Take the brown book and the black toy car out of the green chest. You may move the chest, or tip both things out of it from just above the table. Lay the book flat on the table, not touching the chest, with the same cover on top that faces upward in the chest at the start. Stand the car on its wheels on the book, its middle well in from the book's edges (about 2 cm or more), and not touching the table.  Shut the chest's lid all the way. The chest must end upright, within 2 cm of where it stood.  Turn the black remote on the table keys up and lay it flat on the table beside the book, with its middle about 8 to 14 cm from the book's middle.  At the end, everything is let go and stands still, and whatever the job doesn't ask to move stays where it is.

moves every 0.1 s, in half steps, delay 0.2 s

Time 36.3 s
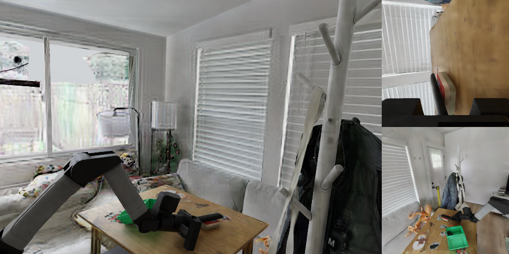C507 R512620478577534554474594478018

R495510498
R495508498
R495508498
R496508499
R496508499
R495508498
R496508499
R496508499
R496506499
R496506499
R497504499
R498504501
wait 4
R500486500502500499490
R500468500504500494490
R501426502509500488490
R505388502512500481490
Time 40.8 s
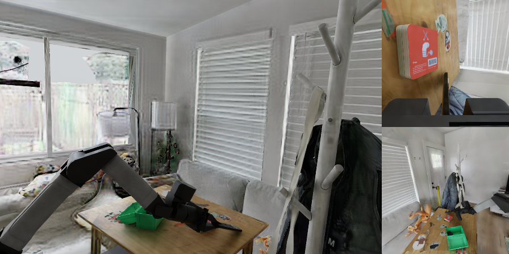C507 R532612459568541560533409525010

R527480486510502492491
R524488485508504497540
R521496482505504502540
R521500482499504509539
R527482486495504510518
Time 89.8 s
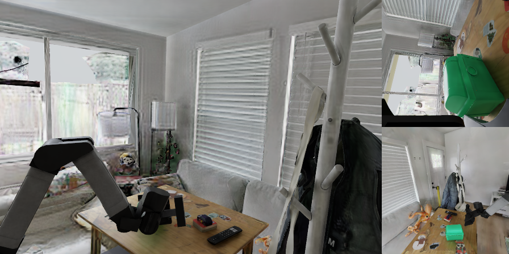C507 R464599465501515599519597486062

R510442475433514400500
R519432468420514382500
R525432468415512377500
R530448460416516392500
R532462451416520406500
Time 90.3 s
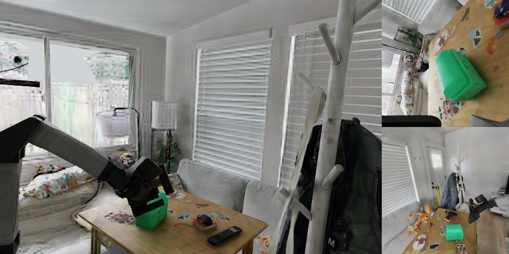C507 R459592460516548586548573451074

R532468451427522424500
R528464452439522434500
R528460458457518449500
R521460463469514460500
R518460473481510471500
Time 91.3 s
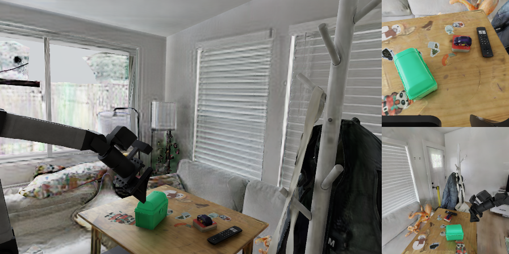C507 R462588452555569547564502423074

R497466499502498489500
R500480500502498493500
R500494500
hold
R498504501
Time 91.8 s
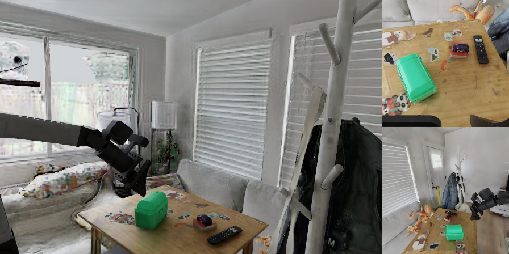C507 R462583452559565548564499423074

R498504501
R498504501
R500504500
R498504501
R500504500
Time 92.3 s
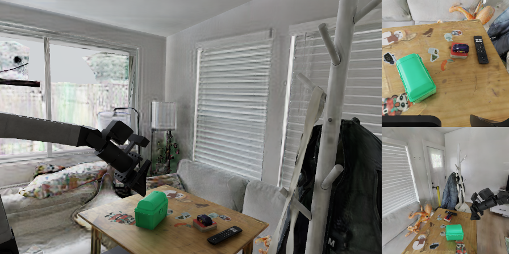C507 R462583452559565548564498424074

R500504500
R500504500
R498504501
hold
hold
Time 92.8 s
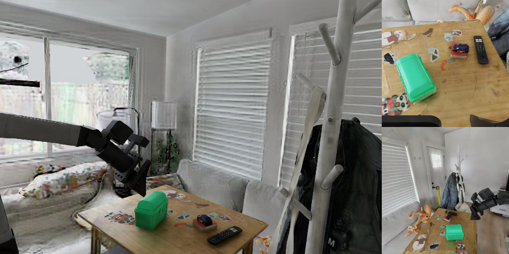C507 R462583452559565548564498424074

hold
hold
hold
hold
hold
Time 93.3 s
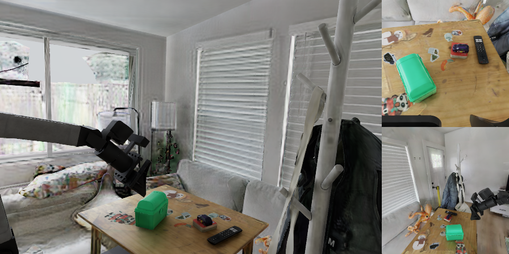C507 R462583452559565548564498424074

done
